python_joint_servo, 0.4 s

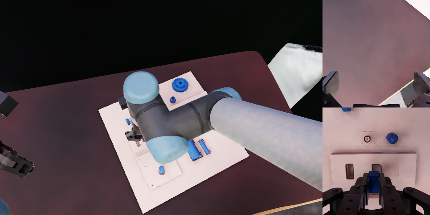R joints -167 -77 124 -137 -90 -1, 422 -14 53, 0 0 -100, 25 -97 0, 11. L joints -203 -118 115 -90 -91 17, 331 254 319, 3 -3 -100, -64 -77 0, 85. Camera 143 4 759, 46 -11 -88, -22 -98 0
right.servo_j([-2.915, -1.343, 2.157, -2.386, -1.570, -0.019])
right.gripper.move(0.011)
left.servo_j([-3.544, -2.055, 2.013, -1.573, -1.585, 0.300])
left.gripper.move(0.085)

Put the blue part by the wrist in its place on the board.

right.servo_j([-2.922, -1.339, 2.151, -2.384, -1.571, -0.026])
right.gripper.move(0.000)
